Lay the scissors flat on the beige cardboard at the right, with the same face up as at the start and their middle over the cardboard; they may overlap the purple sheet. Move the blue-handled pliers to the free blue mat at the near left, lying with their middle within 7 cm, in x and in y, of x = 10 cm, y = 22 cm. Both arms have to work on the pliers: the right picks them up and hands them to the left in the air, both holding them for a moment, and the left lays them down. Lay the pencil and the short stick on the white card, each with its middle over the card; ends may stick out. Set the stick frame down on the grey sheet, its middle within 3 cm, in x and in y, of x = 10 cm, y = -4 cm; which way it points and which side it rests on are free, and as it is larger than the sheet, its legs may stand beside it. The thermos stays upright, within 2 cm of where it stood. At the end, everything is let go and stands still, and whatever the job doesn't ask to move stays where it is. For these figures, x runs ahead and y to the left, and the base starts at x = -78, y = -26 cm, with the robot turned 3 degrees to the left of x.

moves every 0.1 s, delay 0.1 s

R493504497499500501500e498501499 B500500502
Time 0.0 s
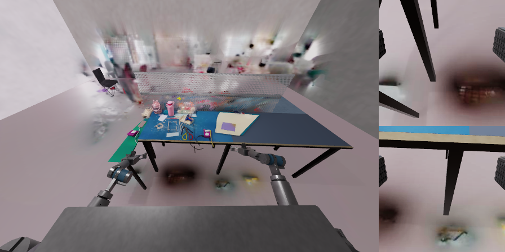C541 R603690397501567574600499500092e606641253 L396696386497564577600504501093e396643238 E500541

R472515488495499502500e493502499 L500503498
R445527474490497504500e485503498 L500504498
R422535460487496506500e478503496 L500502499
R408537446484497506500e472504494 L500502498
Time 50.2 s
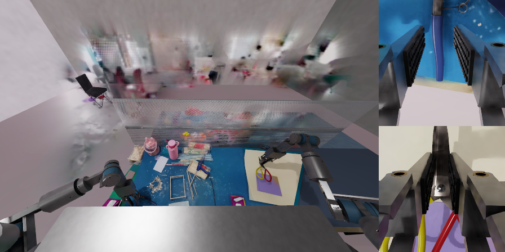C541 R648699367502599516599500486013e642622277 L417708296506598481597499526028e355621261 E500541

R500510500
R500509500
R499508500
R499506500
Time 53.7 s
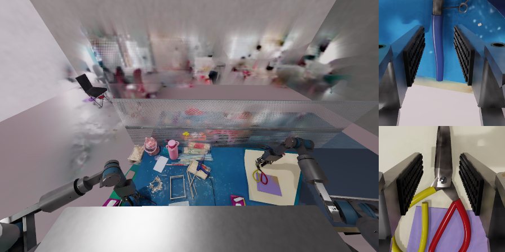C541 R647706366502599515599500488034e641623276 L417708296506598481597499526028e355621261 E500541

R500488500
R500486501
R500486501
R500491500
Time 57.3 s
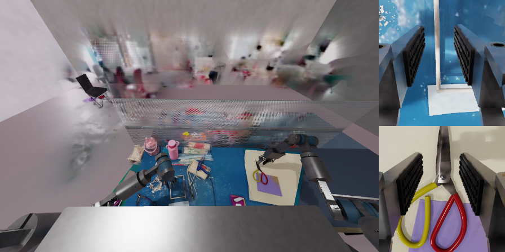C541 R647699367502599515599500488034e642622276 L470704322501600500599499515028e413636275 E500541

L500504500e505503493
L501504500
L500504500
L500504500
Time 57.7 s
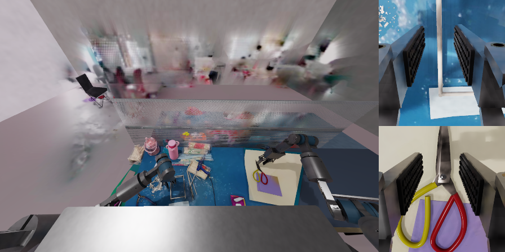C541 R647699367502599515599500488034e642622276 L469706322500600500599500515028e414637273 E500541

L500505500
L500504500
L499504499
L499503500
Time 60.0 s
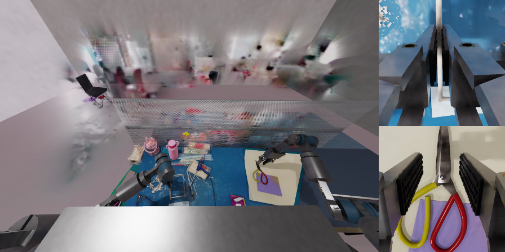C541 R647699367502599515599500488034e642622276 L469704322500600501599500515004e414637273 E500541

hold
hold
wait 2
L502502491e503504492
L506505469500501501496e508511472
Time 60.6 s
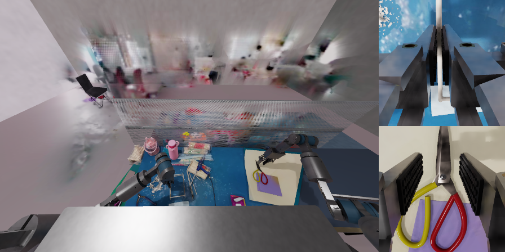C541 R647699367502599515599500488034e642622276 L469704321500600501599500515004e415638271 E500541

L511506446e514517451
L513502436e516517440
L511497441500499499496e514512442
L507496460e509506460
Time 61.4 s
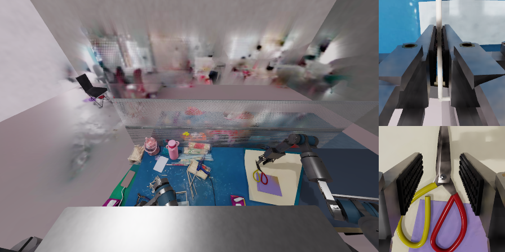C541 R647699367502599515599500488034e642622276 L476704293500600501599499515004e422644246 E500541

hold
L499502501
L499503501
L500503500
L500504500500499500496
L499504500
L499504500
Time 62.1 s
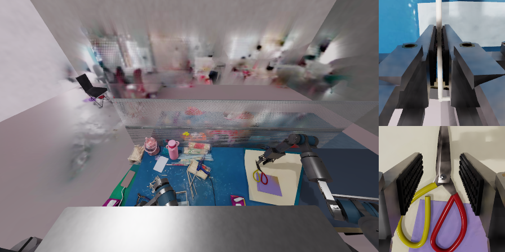C541 R647699367502599515599500488034e642622276 L476705293501600501599499516004e422644246 E500541

L500504500e503500493
L499504500e503500493
L500504500
L500504500
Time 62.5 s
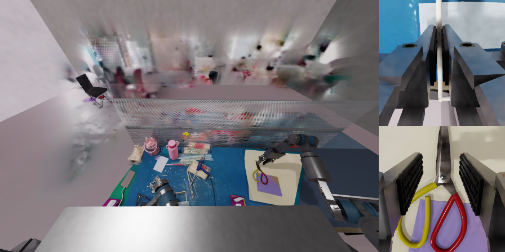C541 R647699367502599515599500488034e642622276 L475707293501600501599499516004e422644244 E500541

L500502500
hold
hold
hold
L500501500500500499521
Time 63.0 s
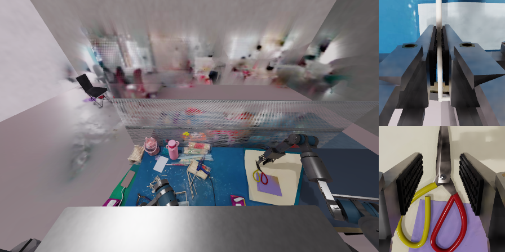C541 R647699367502599515599500488034e642622276 L475707293501600501599499516004e422644244 E500541

L500501500500500499521
L499500500500500500515
hold
hold
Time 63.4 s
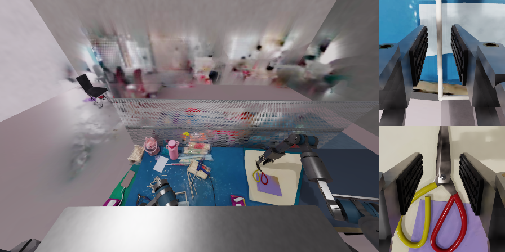C541 R647699367502599515599500488034e642622276 L475708293501600501599499516022e422644243 E500541

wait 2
L500494500
L500488500
L500487500
L500486500
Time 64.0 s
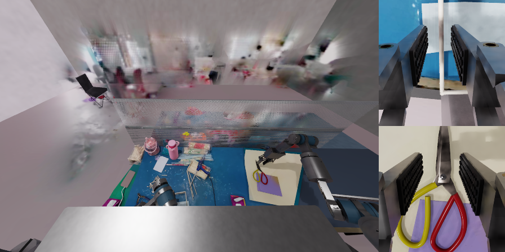C541 R647699367502599515599500488034e642622276 L474705293501600501599499516022e422644244 E500541

L500491500
L500492501500508500500
L500489500500516500500
L500487500500517500500
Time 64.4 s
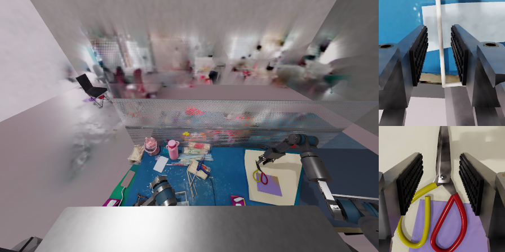C541 R647699367502599515599500488034e642622276 L475700294501600501600499508022e423644246 E500541

L500487501500517500500
L500488501500517500500e502498509
L500488500500517500500e503498507
L500487500500517500500
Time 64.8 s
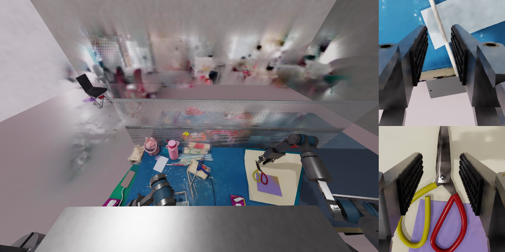C541 R647699367502599515599500488034e642622276 L474694294501600501598499480022e422643252 E500541

L500487500500518500500
L500488500500518500500
L499488501500517500500e503498507
L499493501500509500500e505499500
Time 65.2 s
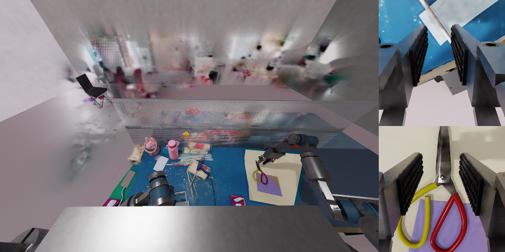C541 R647699367502599515599500488034e642622276 L475689293501600500589499454022e422642257 E500541

L501498500
hold
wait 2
L500501501500501500500e498500501
L499504506501505500500e496499505
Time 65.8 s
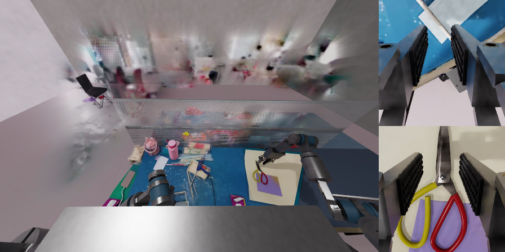C541 R647699367502599515599500488034e642622276 L475688293501600500586499449022e423642258 E500541

L499508511501510501500e493498510
L497512517501514502500e490497516
L496514522500517502500e487495520
L493516526500519502500e485493524
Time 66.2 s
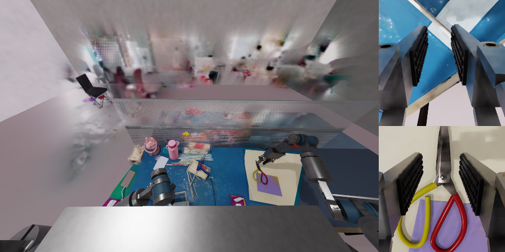C541 R647699367502599515599500488034e642622276 L474692299499600501576501435022e419641262 E500541

L491517530500521502500e483492526
L489518532499522502500e482490527
L486518536499521502500e480487529
L483516538499520501500e479485529
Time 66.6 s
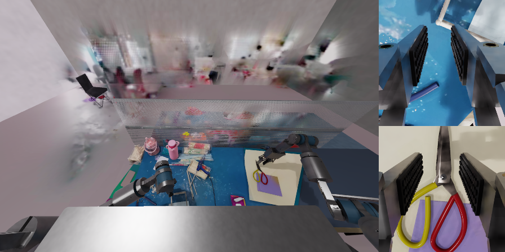C541 R647699367502599515599500488034e642622276 L470699312496600501550503413022e412637273 E500541

L482514539498519500500e479484528
L480511540498518500500e481483526
L480508541499516499500e481482525
L481505539500513498500e481482522
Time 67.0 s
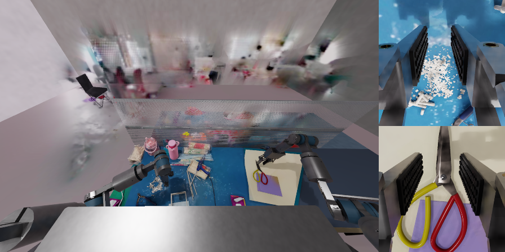C541 R647699367502599515599500488034e642622276 L462705329496600500521500402022e404630285 E500541

L481502536500511498500e483483519
L483500532500509498500e486484516
L487499527500507498500e489487513
L490498520501505499500e492490509
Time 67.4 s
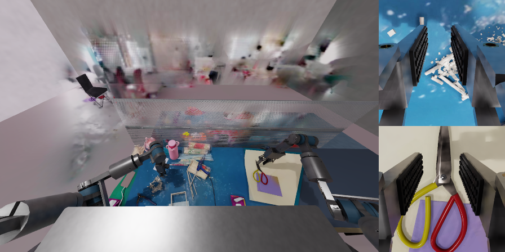C541 R647699367502599515599500488034e642622276 L454706343499600500505500400022e397623292 E500541

L494498512501503499500e494494505
L497500504e498498502
hold
hold
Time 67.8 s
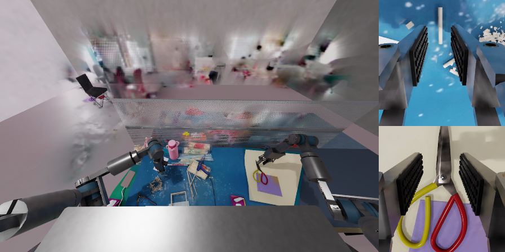C541 R647699367502599515599500488034e642622276 L452706347500600501501501400022e395621294 E500541

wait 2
L500504501
L500508500
L501508500
L501507500e510509492
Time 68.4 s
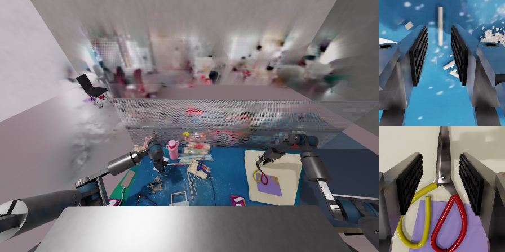C541 R647699367502599515599500488034e642622276 L451708347500600500501500400022e395622293 E500541

L501507500500501500500e511510491
L501507498
L500505499
L500505500
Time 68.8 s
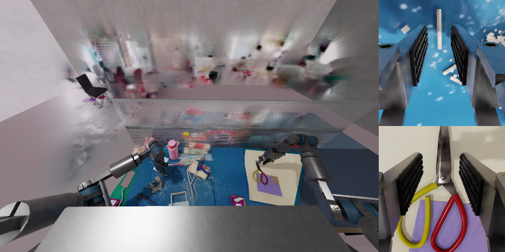C541 R647699367502599515599500488034e642622276 L452711347500600500500500400022e398624291 E500541

L500505500
L500504500e507505495
L501504500e508505495
L501504499
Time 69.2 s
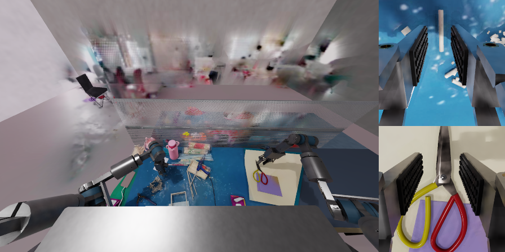C541 R647699367502599515599500488034e642622276 L452712347500600501500501400022e399625290 E500541

L500504500
L500504500499501500500
L500504500
L501504500
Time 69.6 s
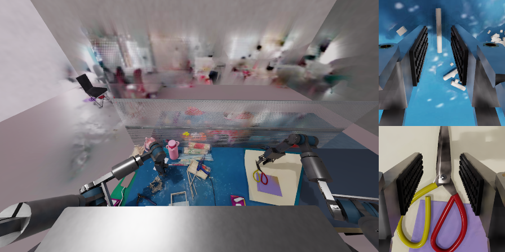C541 R647699367502599515599500488034e642622276 L451714347500600500499500400022e400626289 E500541

L500504500e505504496
L500504500e505504495
L501503500
hold
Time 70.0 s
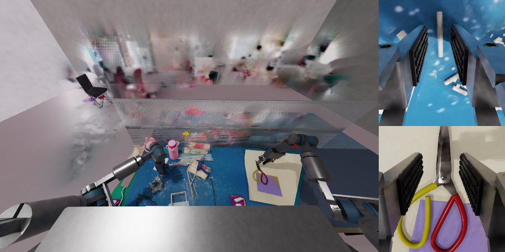C541 R647699367502599515599500488034e642622276 L452716347500600500499500400022e401627289 E500541

hold
hold
hold
L500500500500500500483
L500500500500500500483
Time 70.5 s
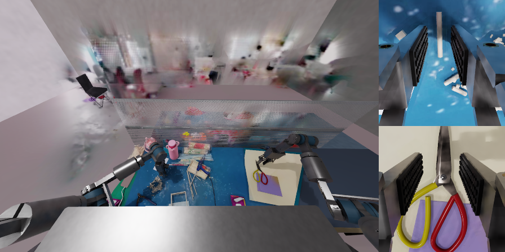C541 R647699367502599515599500488034e642622276 L452716347500600500499500400018e401627289 E500541

L500500500500500500492
hold
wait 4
L500494500
L500488500
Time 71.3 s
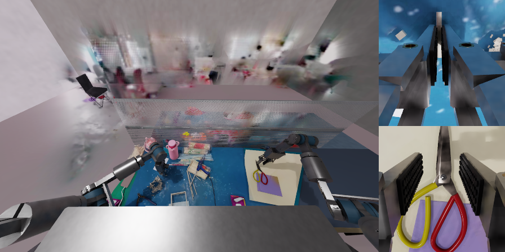C541 R647699367502599515599500488034e642622276 L452716347500600500499500400004e401627289 E500541

L500487500
L500486500
L499486500
L499493500
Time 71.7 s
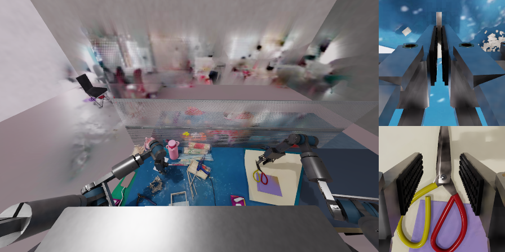C541 R647699367502599515599500488034e642622276 L452710347500600500499500400004e401626289 E500541

hold
hold
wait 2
L486503515e497495505
L458507542e491486514
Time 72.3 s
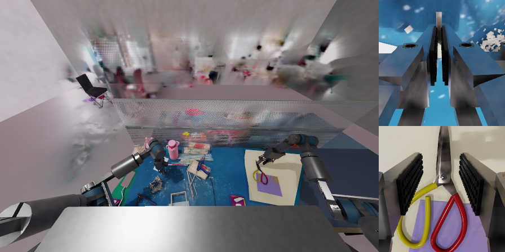C541 R647699367502599515599500488034e642622276 L451709348500600500498500400004e400625290 E500541

L453506546e489484515
L478501522e495492508
L498499505
hold
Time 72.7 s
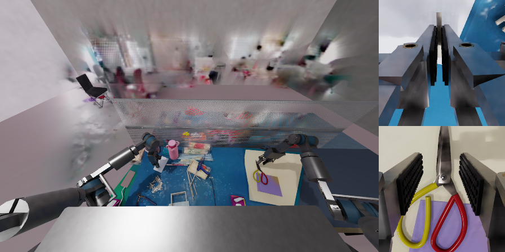C541 R647699367502599515599500488034e642622276 L437711361500600500499500400004e397621295 E500541

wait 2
L500501500
L500503500
L499504500
L499504500
L500504500
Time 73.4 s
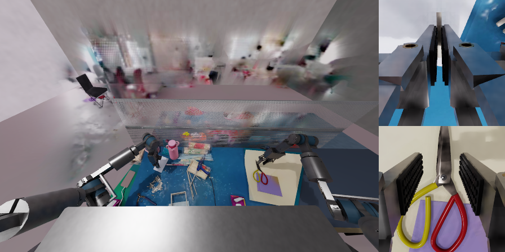C541 R647699367502599515599500488034e642622276 L437712361500600500499500400004e397621294 E500541

L500504500
L500504500
L500505500
L500504500
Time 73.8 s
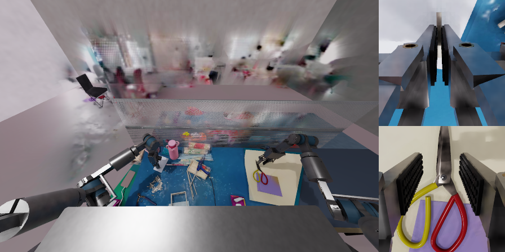C541 R647699367502599515599500488034e642622276 L437713361500600500499500400004e398621294 E500541

L500502500
hold
hold
hold
L500501500501500500521
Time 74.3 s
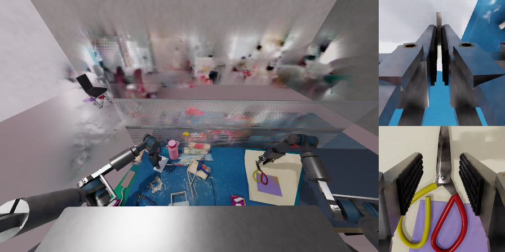C541 R647699367502599515599500488034e642622276 L437714361500600500499500400004e398621294 E500541

L500500500501500500521
L500500499500500500513
hold
hold
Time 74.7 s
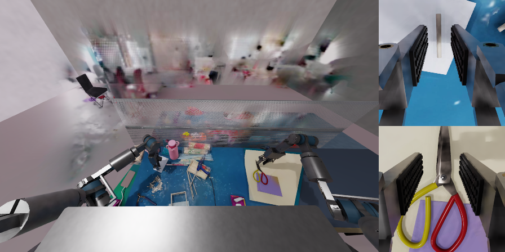C541 R647699367502599515599500488034e642622276 L438714361501600500499500400022e398622294 E500541

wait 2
L500494500
L500488500
L500487500
L500491500
L500496500
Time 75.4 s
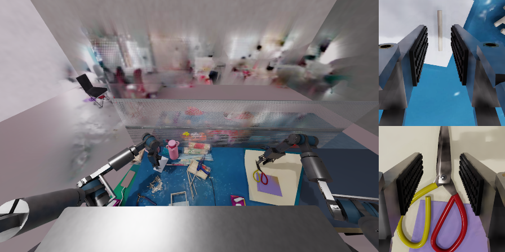C541 R647699367502599515599500488034e642622276 L437710361500600501499501400022e397621294 E500541

hold
hold
hold
L511499506500500497500e508498503
L537497519500500492500e526493510
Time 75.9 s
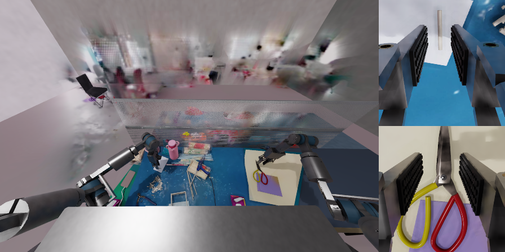C541 R647699367502599515599500488034e642622277 L438710361501600501499501400022e398621295 E500541

L558494525499500488500e539488515
L549494517499501490500e532489512
L523496507500500496500e514496504
L504499501
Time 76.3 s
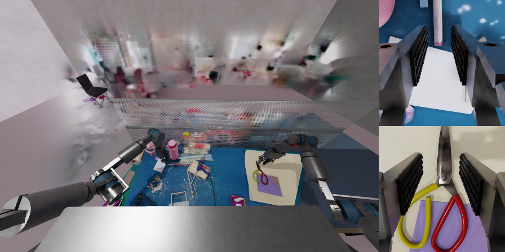C541 R647699366502599515599500488034e642622276 L456707370514599500498500400022e409617299 E500541

hold
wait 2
L500504500
L500507501
L500507500
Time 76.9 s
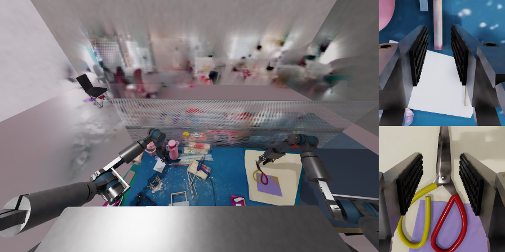C541 R647699367502599515599500488034e642622276 L456708369514599500499500400022e410617299 E500541

L500506500
L500505500
L500505500
L500504501e495498502
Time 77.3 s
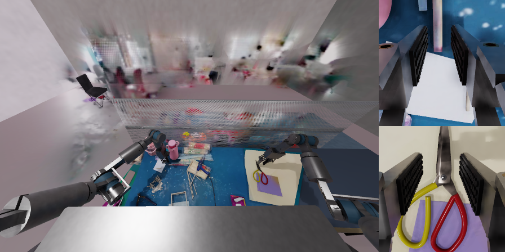C541 R647699367502599515599500488034e642622276 L456711369514599500499500400022e410617299 E500541

L500504501e494497503
L499504500
L500504500
L500504500
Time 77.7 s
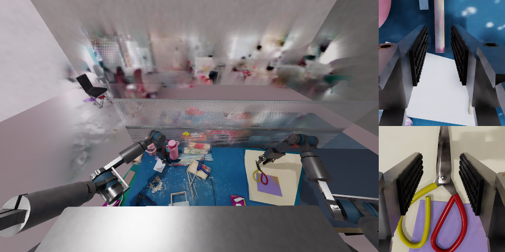C541 R647699367502599515599500488034e642622276 L456713370514599500499500400022e409616300 E500541

L500504500
L500504501
L500504501
L500504500
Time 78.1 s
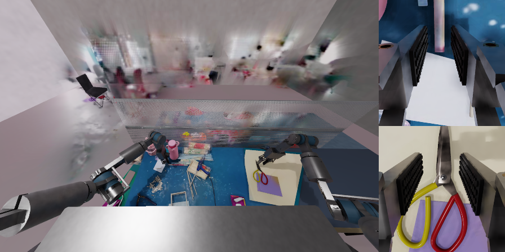C541 R647699367502599515599500488034e642622276 L456715370514599500499500400022e410616300 E500541

L500504500
L500503500
Le495498502
Le495498502
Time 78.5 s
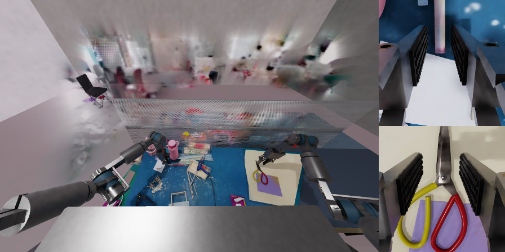C541 R647699367502599515599500488034e642622276 L456716370514599500499500400022e410616300 E500541

hold
hold
hold
L500500500500501500485
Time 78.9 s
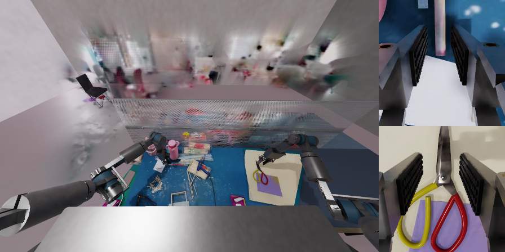C541 R647699367502599515599500488034e642622276 L456716370514599500499500400023e409616301 E500541

L500500500500501500485
L500500501500500500491
hold
hold
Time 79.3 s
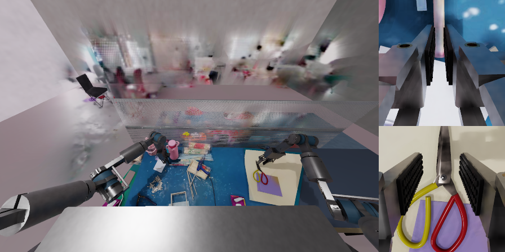C541 R647699367502599515599500488034e642622276 L457716370515599499498500400008e409615301 E500541

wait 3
L500494500
L500488500
L500486500
L500490500
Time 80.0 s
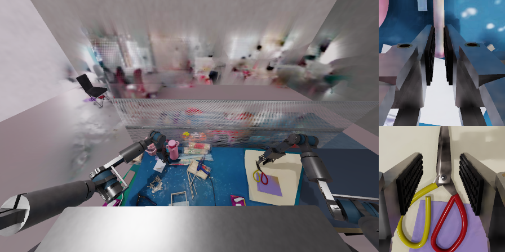C541 R647699367502599515599500488034e642622276 L457713370514599499498500400008e409615301 E500541

L500496500
hold
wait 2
L500496500
L500490500
